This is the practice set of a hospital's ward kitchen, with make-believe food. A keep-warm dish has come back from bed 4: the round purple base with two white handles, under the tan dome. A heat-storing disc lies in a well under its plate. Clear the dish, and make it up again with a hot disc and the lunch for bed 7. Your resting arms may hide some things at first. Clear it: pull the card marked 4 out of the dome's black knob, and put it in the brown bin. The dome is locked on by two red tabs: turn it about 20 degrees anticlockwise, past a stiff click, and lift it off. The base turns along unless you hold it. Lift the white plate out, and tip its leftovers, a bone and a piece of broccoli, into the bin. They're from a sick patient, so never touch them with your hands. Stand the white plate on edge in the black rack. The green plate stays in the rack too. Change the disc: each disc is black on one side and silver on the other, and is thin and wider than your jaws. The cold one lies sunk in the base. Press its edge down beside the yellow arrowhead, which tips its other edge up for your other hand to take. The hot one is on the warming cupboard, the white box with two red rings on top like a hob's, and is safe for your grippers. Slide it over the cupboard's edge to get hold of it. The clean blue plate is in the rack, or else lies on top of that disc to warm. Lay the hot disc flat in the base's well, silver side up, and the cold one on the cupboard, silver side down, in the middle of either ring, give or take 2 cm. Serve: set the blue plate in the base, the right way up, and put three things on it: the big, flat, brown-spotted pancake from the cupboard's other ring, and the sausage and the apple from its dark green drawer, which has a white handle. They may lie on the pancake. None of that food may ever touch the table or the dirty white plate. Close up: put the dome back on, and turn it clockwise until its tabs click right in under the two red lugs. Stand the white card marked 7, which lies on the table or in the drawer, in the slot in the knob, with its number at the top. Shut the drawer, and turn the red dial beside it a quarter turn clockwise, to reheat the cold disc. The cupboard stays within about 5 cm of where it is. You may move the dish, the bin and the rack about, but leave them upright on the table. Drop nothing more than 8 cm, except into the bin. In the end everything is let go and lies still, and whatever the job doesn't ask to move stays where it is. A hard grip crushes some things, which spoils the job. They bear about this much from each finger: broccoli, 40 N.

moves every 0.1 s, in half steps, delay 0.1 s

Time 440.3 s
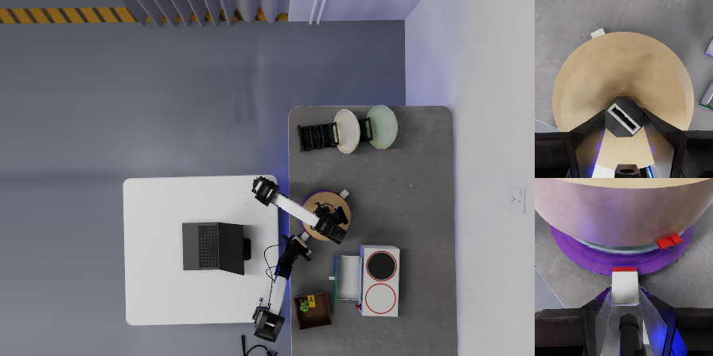C589 R538996189547572552574500433028 L561963214520597510543501410040

R500498504502498500473 L504510500
R500498504502498500473 L504510500
R500498504 L502504500
R500498504
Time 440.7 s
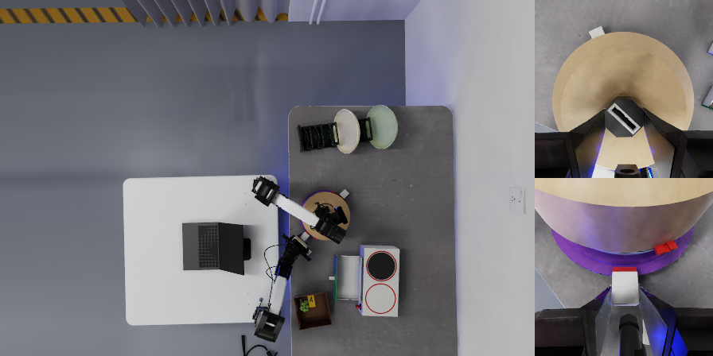C589 R538996189547572552574500433028 L561965214520597510543500410040

R498498504
hold
hold
hold
hold
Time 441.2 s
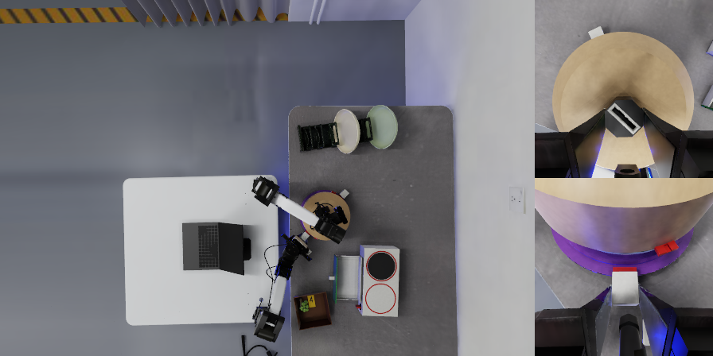C589 R539996189547571552574500433028 L561965214521597510543500410040

hold
L502506500
L502512500
L502516500
L502516500
L502510498
